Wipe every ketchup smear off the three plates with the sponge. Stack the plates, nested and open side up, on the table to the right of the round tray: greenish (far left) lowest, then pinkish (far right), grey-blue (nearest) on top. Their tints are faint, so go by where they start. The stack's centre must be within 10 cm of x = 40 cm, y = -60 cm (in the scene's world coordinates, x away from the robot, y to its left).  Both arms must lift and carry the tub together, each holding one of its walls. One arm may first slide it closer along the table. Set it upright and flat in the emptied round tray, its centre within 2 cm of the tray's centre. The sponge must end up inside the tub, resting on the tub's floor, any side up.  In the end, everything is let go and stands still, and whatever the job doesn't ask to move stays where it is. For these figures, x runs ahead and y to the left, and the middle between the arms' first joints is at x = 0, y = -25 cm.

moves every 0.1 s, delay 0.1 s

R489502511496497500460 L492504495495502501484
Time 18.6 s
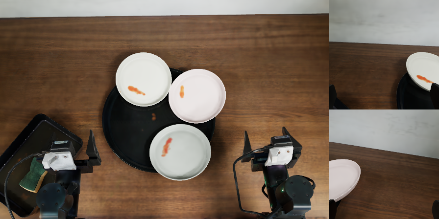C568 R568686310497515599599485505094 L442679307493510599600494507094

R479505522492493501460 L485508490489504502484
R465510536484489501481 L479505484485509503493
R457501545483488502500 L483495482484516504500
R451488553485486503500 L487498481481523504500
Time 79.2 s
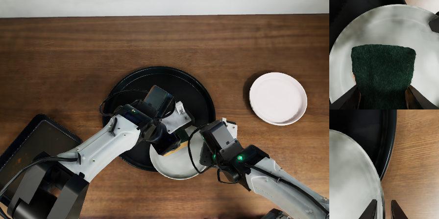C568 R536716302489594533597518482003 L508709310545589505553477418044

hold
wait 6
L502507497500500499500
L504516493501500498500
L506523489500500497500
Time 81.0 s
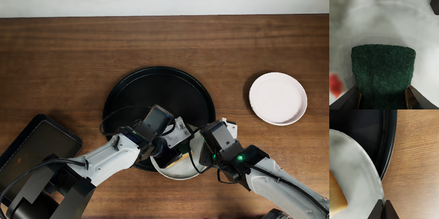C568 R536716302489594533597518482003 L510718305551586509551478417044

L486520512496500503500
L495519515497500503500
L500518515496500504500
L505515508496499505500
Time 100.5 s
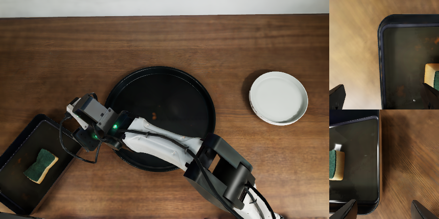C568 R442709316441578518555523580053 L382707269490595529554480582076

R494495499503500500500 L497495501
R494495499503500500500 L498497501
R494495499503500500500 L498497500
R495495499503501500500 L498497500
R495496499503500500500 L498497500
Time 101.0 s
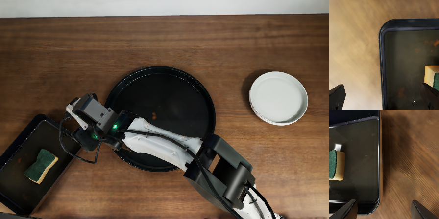C568 R441709316440578518555523580053 L381706269490595530555481582076

R495496500503501500500 L498497501
R496496500 L498497501
R495496500 L499497500
R496496499 L499497500
R484510500503499500500 L497514504501498501495
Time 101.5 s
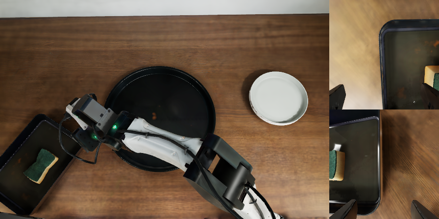C568 R441709316441578519555523580053 L381706269489595530555481582076

R473525501503498500500 L496530507501497501495
R465537503 L503547511500497497494
R466542504 L514559512499498491494
R475523504 L516545508498499490494
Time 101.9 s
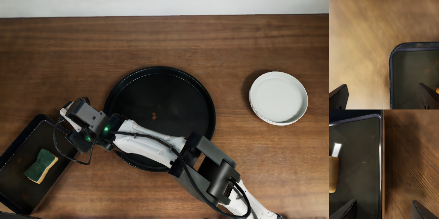C568 R433721317441579517554523581053 L375714272480593532554483583067

R485504504503500501500 L517527502498499491494
R493495501 L514515500498499494494
R494495500 L513512500498500495494
R495496500 L514513500498500495494
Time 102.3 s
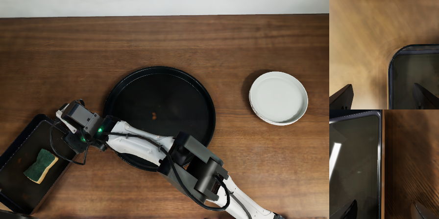C568 R430723318440578517553523582053 L376718273483593531552481583060

R496496500 L514513500498501495500
R496497500 L514513500498501495500
R496498499 L514512500498501495500
R496498499 L514512500498501495500
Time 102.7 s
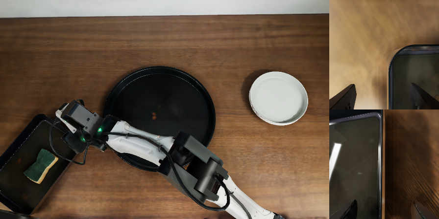C568 R430723318440578518553522582053 L376718273483594531551481584055

R496498499 L513512500498501495500
R496498499 L514512500498501495500
R496497499 L514512500498501495500
R497498499 L513512500498501495500
L513512500498501495500
L513512500498501495500
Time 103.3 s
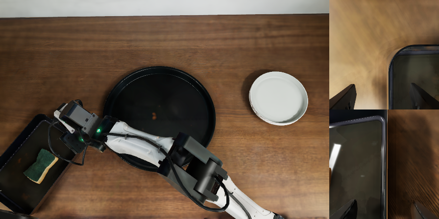C568 R429722318440578518553522582053 L376718273483594531551482584055

L513512500498501495500
L514512500498501495500
L512511499499501496500
L508507499
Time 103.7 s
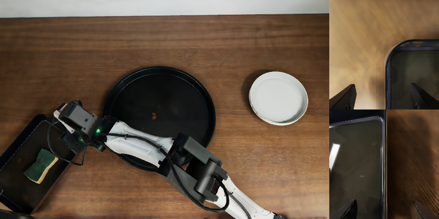C568 R429722318440578519553521582053 L378720273486594530551481584055

L505505500
L504504500
L504504500
L504504500
L504504500
L504504500
R500500500500500500460 L504504500499501499460
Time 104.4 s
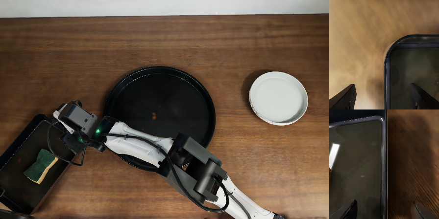C568 R429722318440578519553521582053 L378720273486594530551481584055

R500500500500500500460 L503504500499501499460
R500500500500500500467 L502503500500500499467
R500500500500500500485 L502502500500500499485
R501501499499499500495
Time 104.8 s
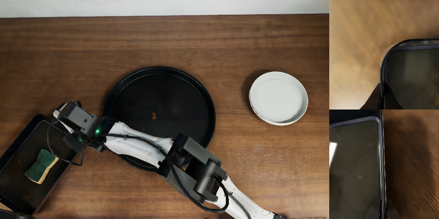C568 R429722319442578522556519581005 L379721273487595529550481584003

R500501498499498501495
R500501498499498501495
R501501498
R501501498
R501501498
R501501498
R501501498
R501501498
R501502498
R500502497
R500502496
R502486499499499500495 L502486501
R505472502500500500495 L504472501500500499498
R517452506500502500495 L511453510500502501498
